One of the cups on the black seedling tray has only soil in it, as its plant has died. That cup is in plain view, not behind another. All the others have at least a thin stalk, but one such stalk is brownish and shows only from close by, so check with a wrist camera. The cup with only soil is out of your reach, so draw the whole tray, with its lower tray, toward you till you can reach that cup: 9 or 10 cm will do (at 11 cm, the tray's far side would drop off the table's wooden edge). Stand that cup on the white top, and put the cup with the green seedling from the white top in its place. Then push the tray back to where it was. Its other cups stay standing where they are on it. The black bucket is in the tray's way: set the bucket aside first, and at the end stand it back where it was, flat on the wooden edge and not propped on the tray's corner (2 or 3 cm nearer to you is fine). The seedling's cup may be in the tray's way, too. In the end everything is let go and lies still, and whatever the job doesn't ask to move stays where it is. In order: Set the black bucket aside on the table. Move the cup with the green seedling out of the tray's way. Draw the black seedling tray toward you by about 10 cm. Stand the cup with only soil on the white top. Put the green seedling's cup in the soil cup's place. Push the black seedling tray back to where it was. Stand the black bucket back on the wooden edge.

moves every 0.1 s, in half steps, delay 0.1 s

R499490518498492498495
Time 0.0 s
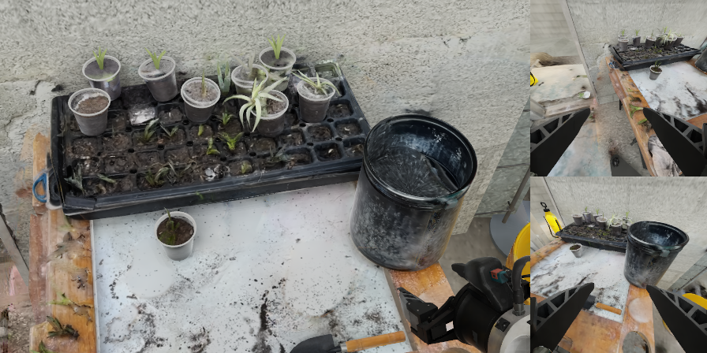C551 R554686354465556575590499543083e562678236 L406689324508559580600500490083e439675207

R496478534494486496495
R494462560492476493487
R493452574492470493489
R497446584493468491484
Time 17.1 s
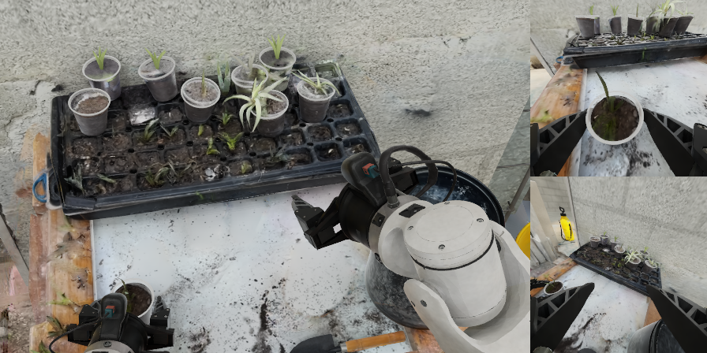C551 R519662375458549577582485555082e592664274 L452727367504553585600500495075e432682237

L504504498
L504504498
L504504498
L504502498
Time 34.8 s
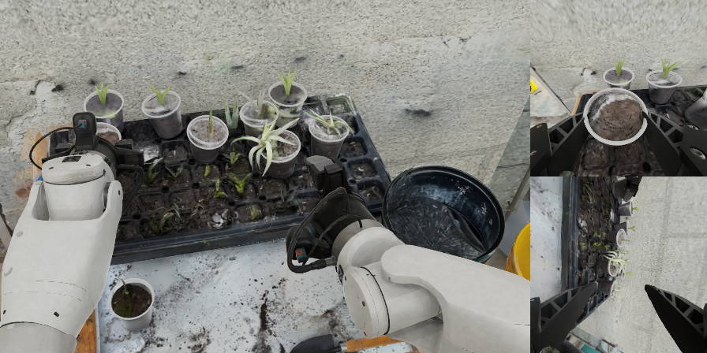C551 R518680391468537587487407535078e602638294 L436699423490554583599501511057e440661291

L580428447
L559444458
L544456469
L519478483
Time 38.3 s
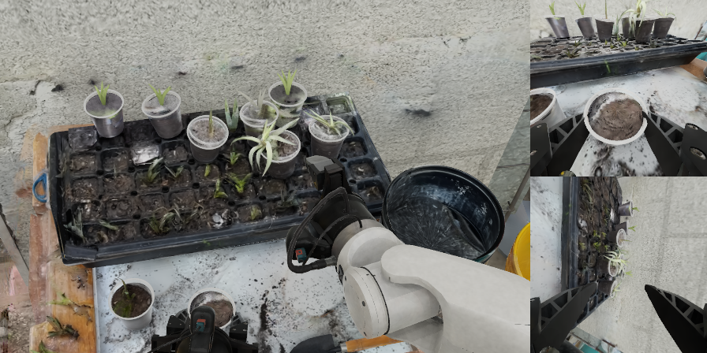C551 R518680391468537587487407535078e602638294 L482726362507553584600500491057e423678255

L502506496500500498526
L502504496500500500518
L502504498
L502506498
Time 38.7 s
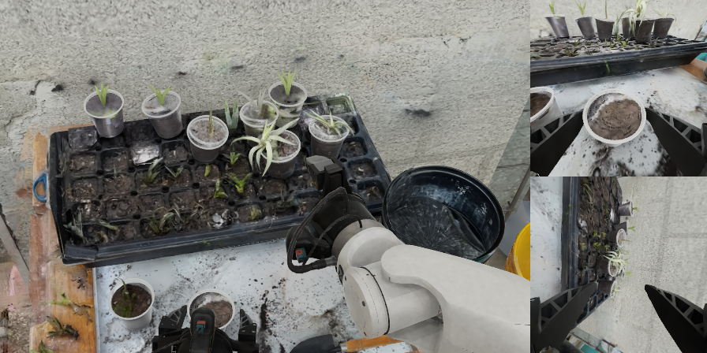C551 R518680391468537587487407535078e602638294 L483727363507552585600500491082e423678255

L502506496
L502504496
L501486486
L500466476
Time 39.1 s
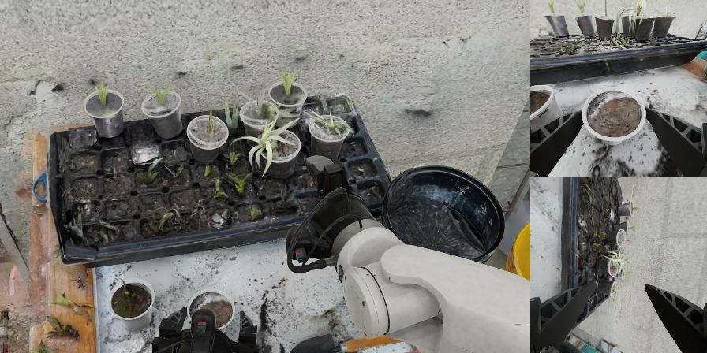C551 R518680391468537587487407535078e602638294 L483727362507553585600500491082e423678254

L496448464
L495436456
L496444462
L498456472
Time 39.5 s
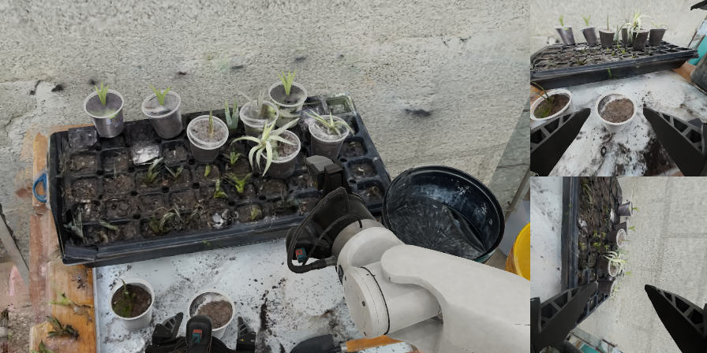C551 R518680391468537587487407535078e602638294 L482717354507553585600500491082e419677250

L497478486
L498492496
hold
hold
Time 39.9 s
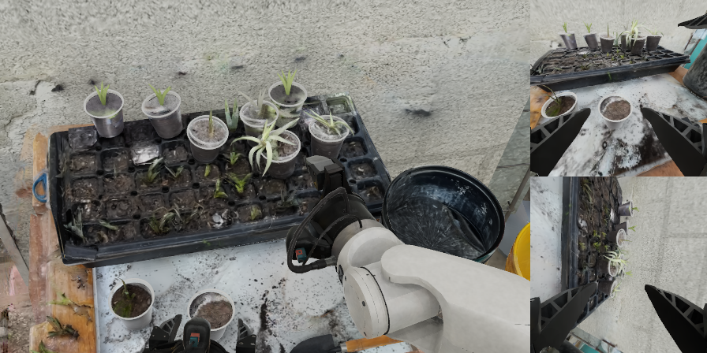C551 R518680391468537587487407535078e602638294 L482713352508553585600500491082e418677248

hold
L496502500
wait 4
L494498504e500500494
L477494509500500496500e499502478
L457492511502498494500e499504458
L431494510e500502442
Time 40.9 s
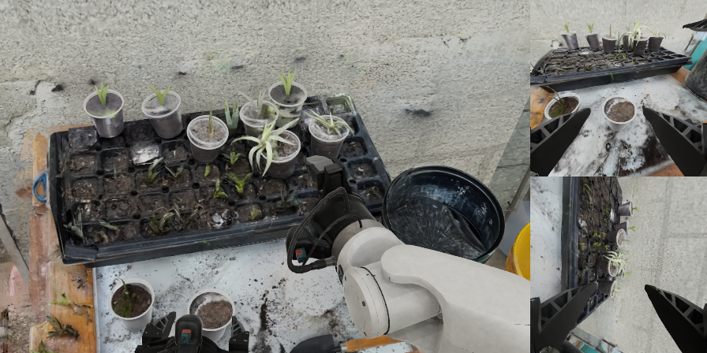C551 R518680391468537587487407535078e602638294 L479712353508552585600498492082e418677244

L414498504500496498500e500500432
L398500497e499496430
L400506490498496504500e498492436
L417506485498496506500e499492450
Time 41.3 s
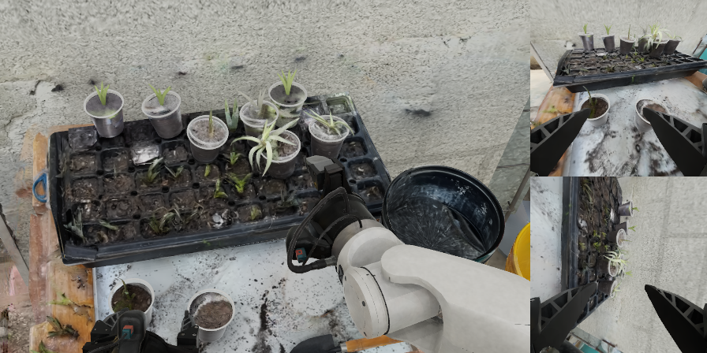C551 R518680391468537587487407535078e602638294 L461712354507552585600498494082e417677232

L451504489e500494468
L480502495e499498486
L496500500
hold
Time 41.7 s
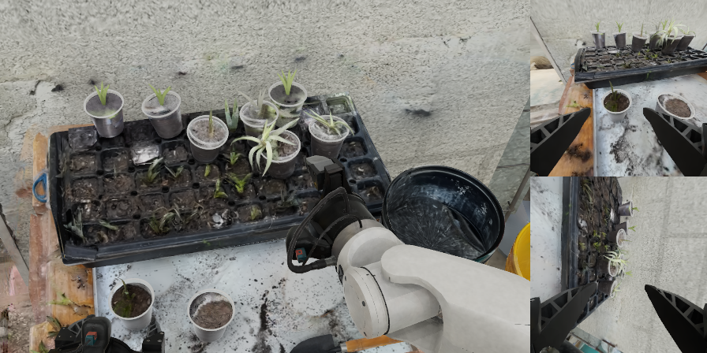C551 R518680391468537587487407535078e602638294 L451713352504553585600499495082e417676226

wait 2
L501520512
L500540524
L502554534
L503558540
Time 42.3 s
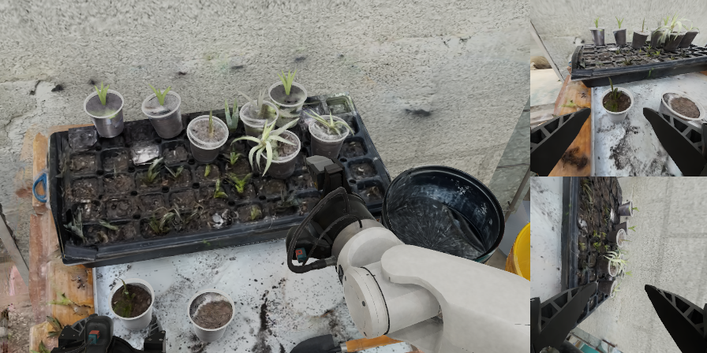C551 R518680391468537587487407535078e602638294 L451718355505553585600500495082e418677228

L502540530
L502526528
L504520534
L506518538
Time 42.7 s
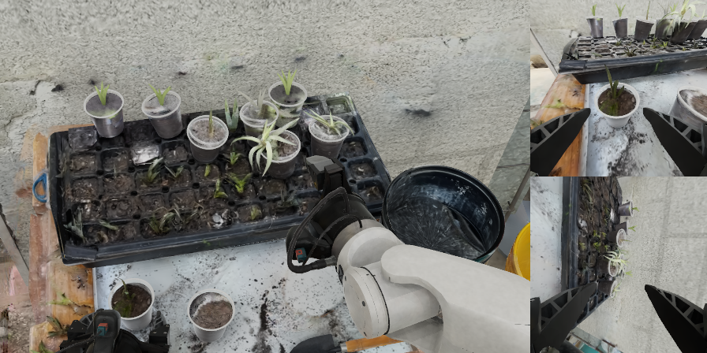C551 R518680391468537587487407535078e602638294 L451726361504553585600500495082e421678235

L504516538
L504506524500500500494
L503502508500500500494
L504500500500500500488
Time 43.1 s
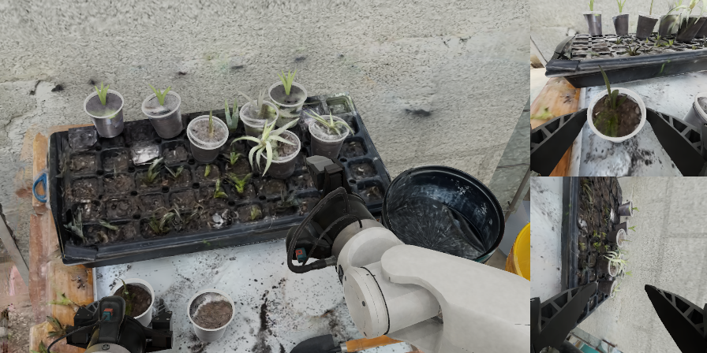C551 R518680391468537587487407535078e602638294 L451728367504553585600500495079e423679240

L504500502500500500488
L504500502500500500488
L504500502500502500488
L502498500500500500488
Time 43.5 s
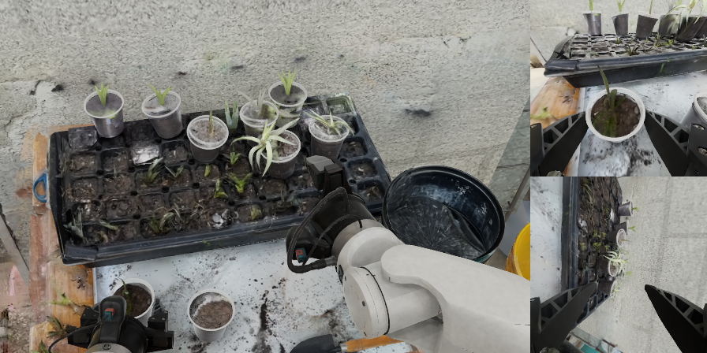C551 R518680391468537587487407535078e602638294 L452728367504553585600499495064e423679240

L502498500500500500488
L502500500500500500494
L502500500500500500494
L502478500500500500494
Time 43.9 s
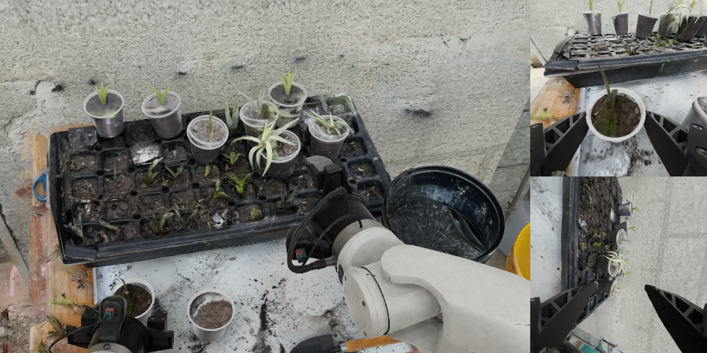C551 R518680391468537587487407535078e602638294 L452728367504553585600500495063e423679240

L500456500500500500504
L498444502
L496450502
L496472500
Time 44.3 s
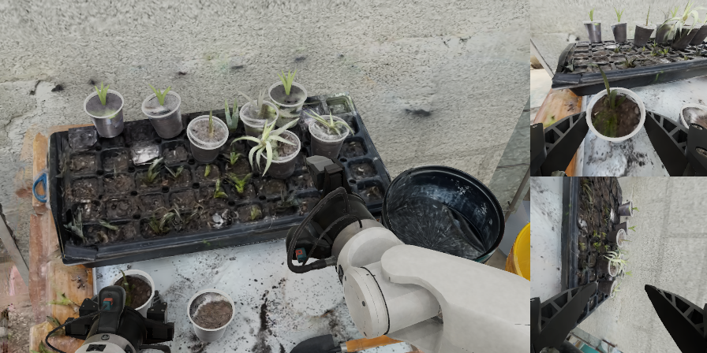C551 R518680391468537587487407535078e602638294 L452720367505553584600500495063e422679240

L494488500
L494500500
L496500500
L496500500
L496500500
L496500500
hold
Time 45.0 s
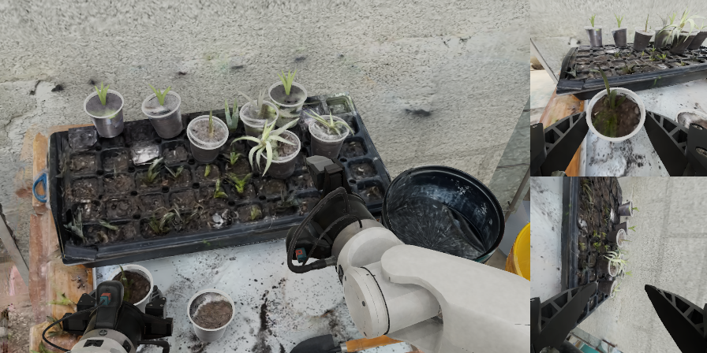C551 R518680391468537587487407535078e602638294 L452718367504553585600500495063e422679240

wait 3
L498476504
L498452506
L484430535502496500500
L472422560502492500500
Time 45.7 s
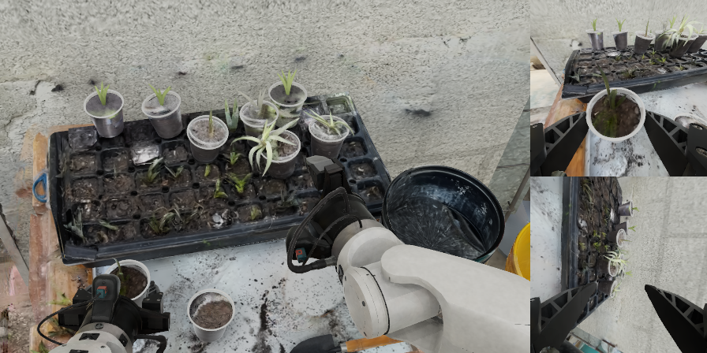C551 R518680391468537587487407535078e602638294 L451713368504554584600500496063e422679241

L463422582504488500500
L460434588502488500500
L456438591500488500500
L454436591500488500500
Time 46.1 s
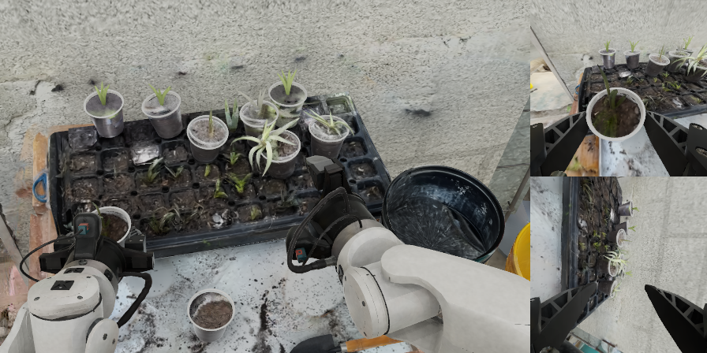C551 R518680391468537587487407535078e602638294 L443699383497553585600500503063e424678255

L465458582500490500500
L473482574500492500500e494468568
L480496563e490468555
L480508561
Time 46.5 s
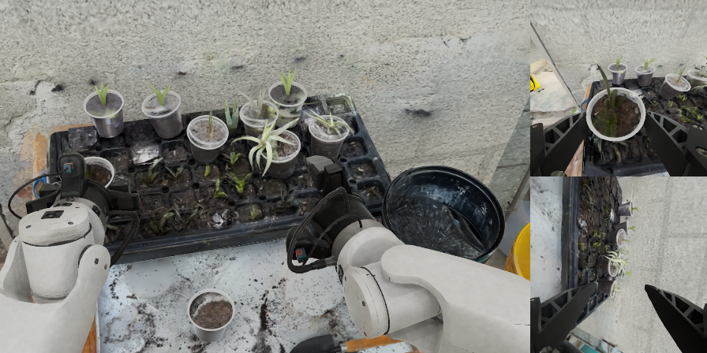C551 R518680391468537587487407535078e602638294 L437691399492553584600500510063e426673271

L486524563
L492534566
L493520544
L493522542
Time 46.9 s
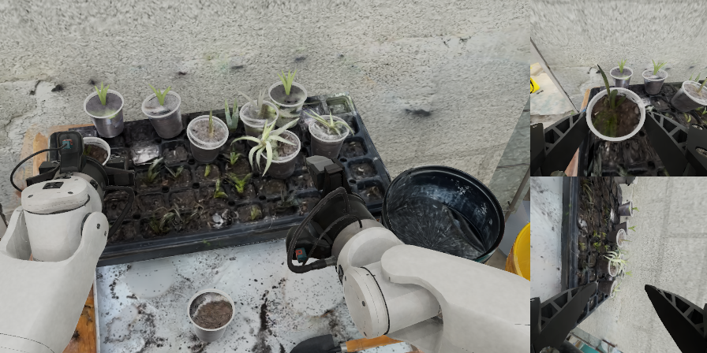C551 R518680391468537587487407535078e602638294 L433695411491553584599500510063e426667281

L492526556
L490532565
L491524542
L492530532
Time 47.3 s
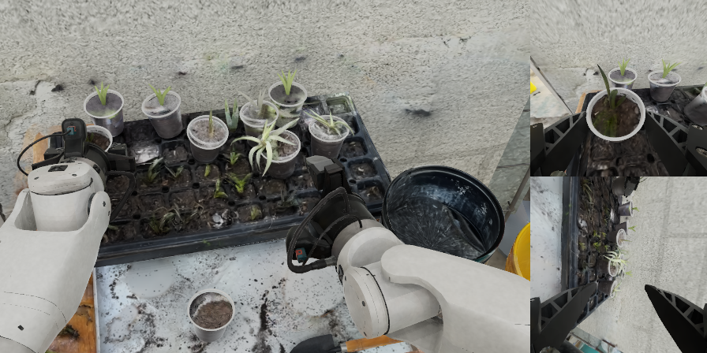C551 R518680391468537587487407535078e602638294 L432700422492553584599500510063e430660290

L493538540
L498532528
L493526508
L498514500500500500518
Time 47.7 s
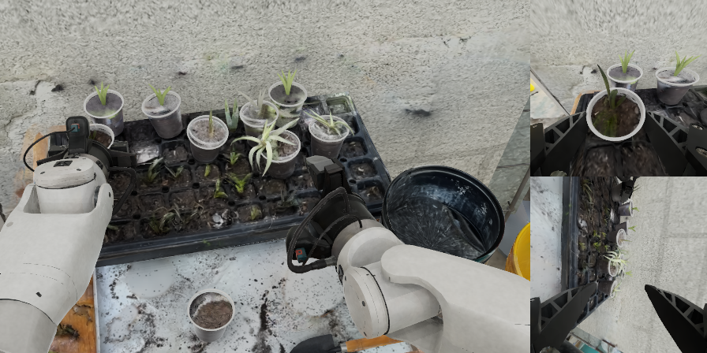C551 R518680391468537587487407535078e602638294 L430706428491553584599500510063e435653297

L504502502500500500518
L504502500500500500513
L504500500
L504498500
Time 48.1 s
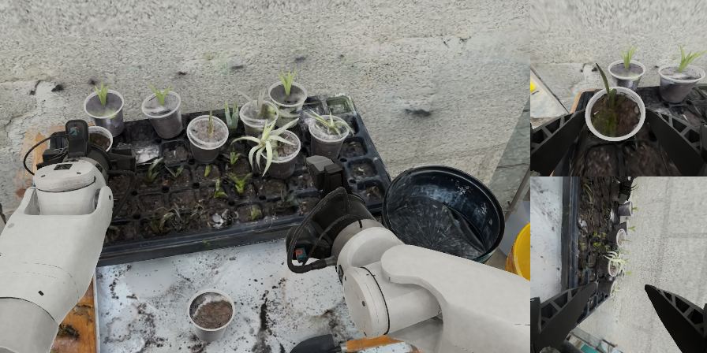C551 R518680391468537587487407535078e602638294 L430707428491553584599500511080e435652298

L504500500
hold
L503492482
L506480466
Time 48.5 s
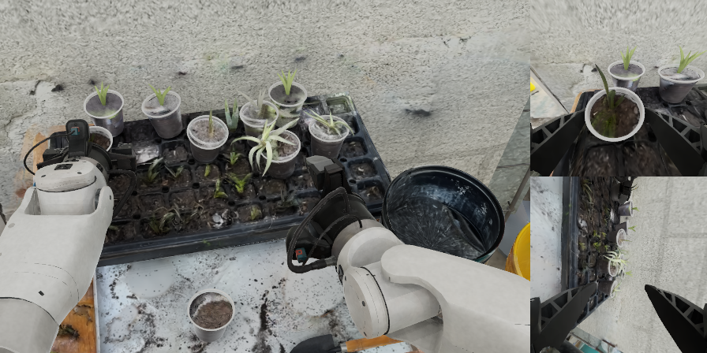C551 R518680391468537587487407535078e602638294 L430707427491553584599500511080e435654296

L506462444
L512446433
L509440424
L505438422
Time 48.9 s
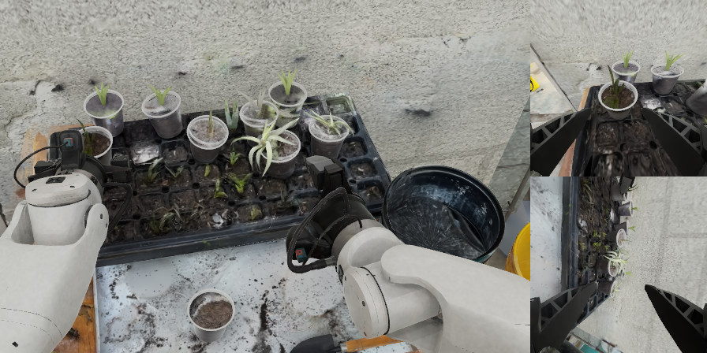C551 R518680391468537587487407535078e602638294 L431701415491554584599500511080e427664284

L497442424
L497444426
L496458444
L497468460
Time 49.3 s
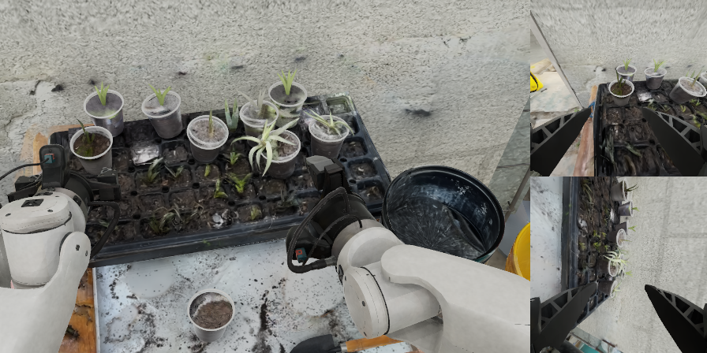C551 R518680391468537587487407535078e602638294 L430691400491553584599500511080e422671271

L497484480e481498487
L498494494e484494497
L500496500
L502494500
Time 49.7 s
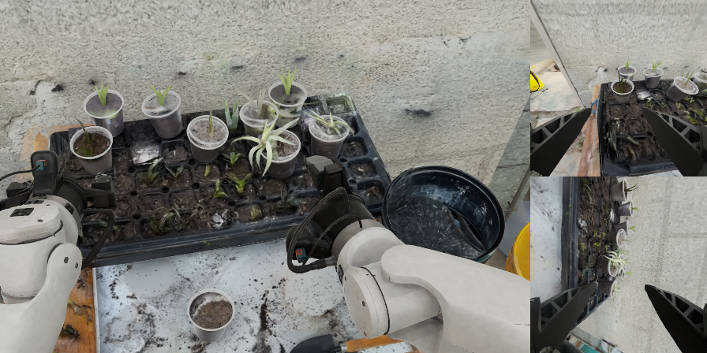C551 R518680391468537587487407535078e602638294 L430688396491553584599500511080e419672268

L500496500
hold
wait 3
R492500501500500504500e498504502
R468502502497500516500e486520505
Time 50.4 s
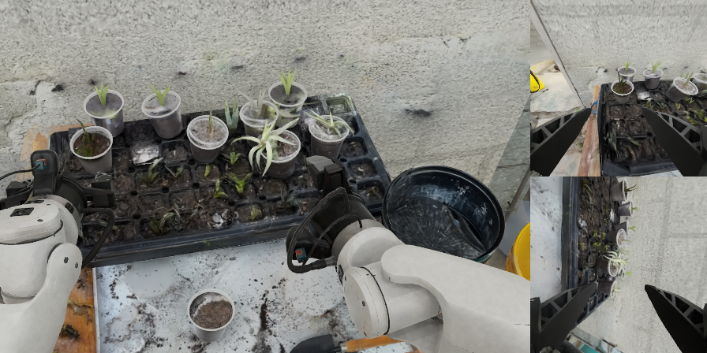C551 R518680391468537587488407535078e601639294 L430688396491553584599500511080e419672268

R438506502494500532500e471544508
R416510501489502547500e455564507
R406516502484508559500e440580502
R410520504480518567500e426592493
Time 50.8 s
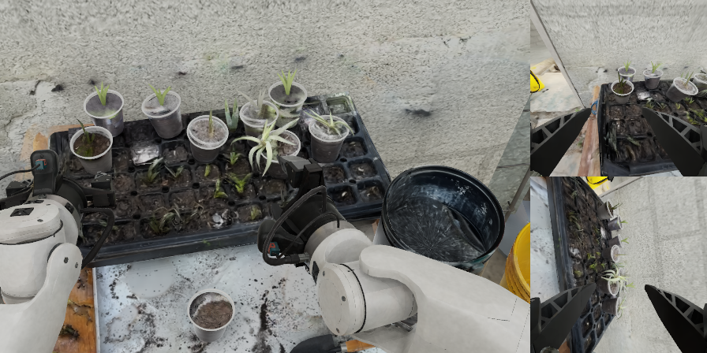C551 R504681391460532586513409540078e594648295 L430688396491553584599500511080e419672268

R424530505473526574500e415596478
R445544506467534576500e410596464
R472566504461544574500e405588450
R490588495455550569500e404578438
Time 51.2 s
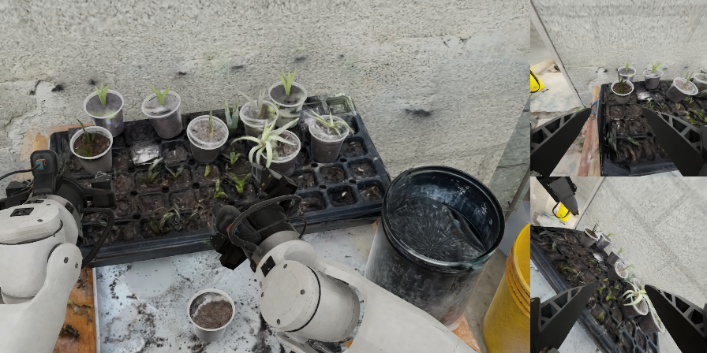C551 R489687392462528588564440547078e577667291 L430688396491553584599500511080e419672268

R505608482452552561500e408564432
R514616469453550551500e418550433
R515612461457544539500e432534439
R513594461466534528500e449522451
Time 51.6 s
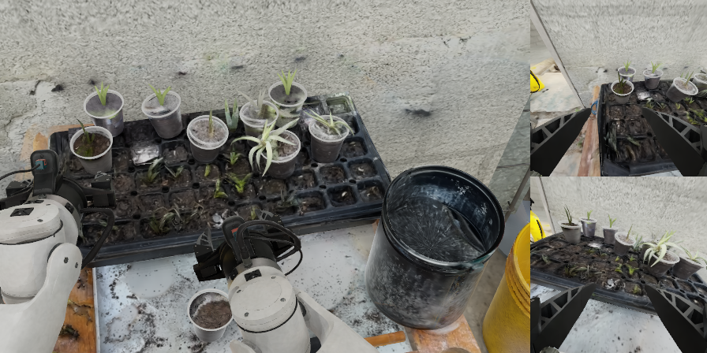C551 R489707388478544587594487530078e560679279 L430688396491553584599500511080e419672268

R510560473479520517500e470512468
R507526488492508505500e489504485
R504506498
hold
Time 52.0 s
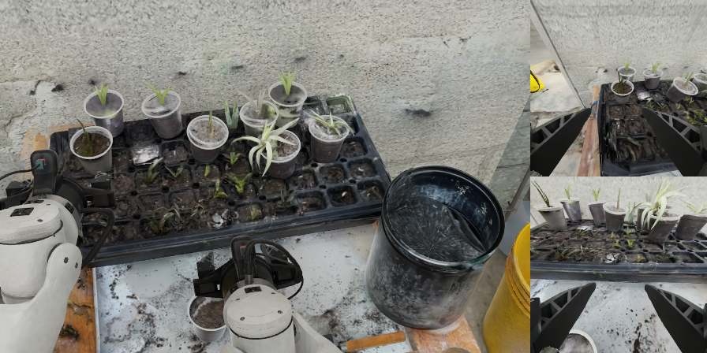C551 R490717384484553583598500520078e554681273 L430688396491553584599500511080e419672268

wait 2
R499504512500500500505
R497508522500500500505
R494508530
R495504520
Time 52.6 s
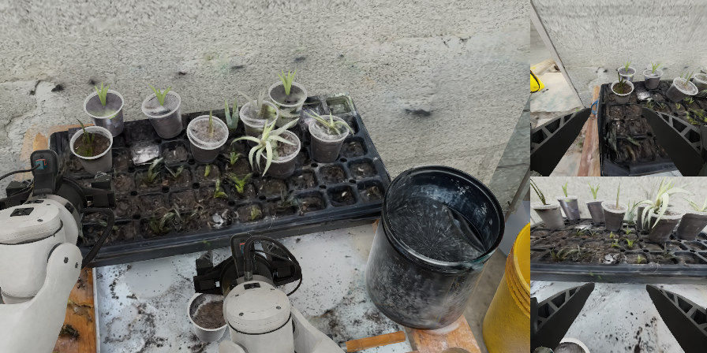C551 R490719386484553583598500519082e553681275 L430688396491553584599500511080e419672268

R495500520
R492498524
R492496526
R492498528
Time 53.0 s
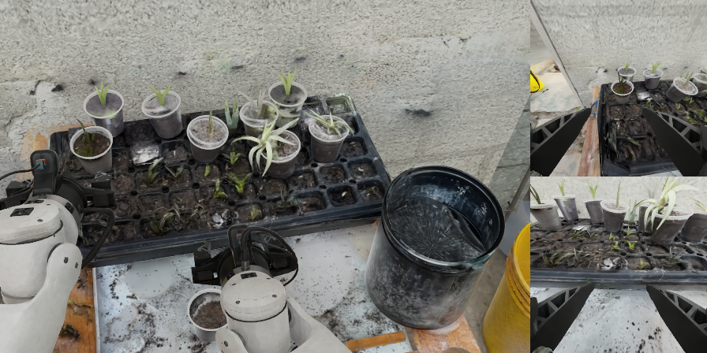C551 R489719390484553583598499519082e551680278 L430688396491553584599500511080e419672268

R492498530
R492490534
R492482538
R489480539
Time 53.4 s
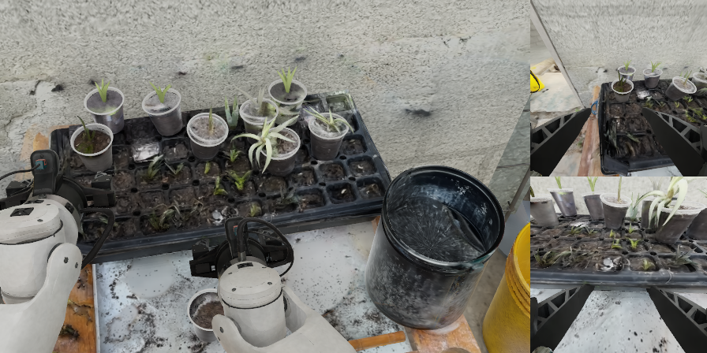C551 R488721394484555582598499520082e548679282 L430688396491553584599500511080e419672268

R490482535
R490482537
R490482537
R490480535
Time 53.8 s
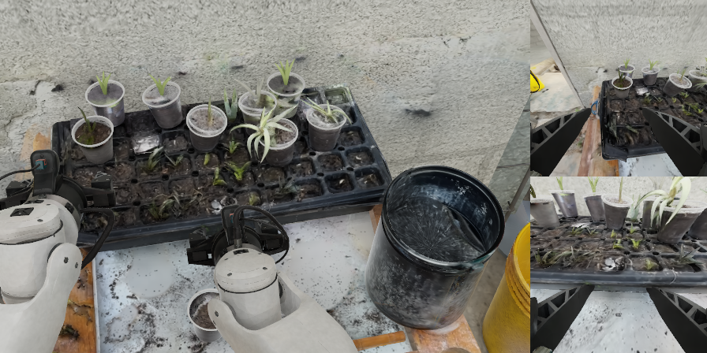C551 R486722400484555582598499520082e545678287 L430688396491553584599500511080e419672268

R490480537
R487482539
R490480537
R490480535
